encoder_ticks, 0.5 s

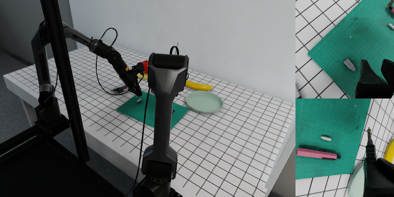R joints 28 99 -62 3 19 -87, 387 -82 109, 47 32 -83, 78 29 55, 13. L joints -35 97 -56 -6 25 13, 329 65 85, 38 -35 -85, -67 -75 1, 25. Camera -351 -530 668, 64 51 -56, 63 -78 1
2364,3174,1346,2086,2267,1061,13,1654,3147,1408,1976,2329,2201,25

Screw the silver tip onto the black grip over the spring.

2363,3176,1344,2071,2257,1069,0,1552,3161,1447,2489,2353,1351,26
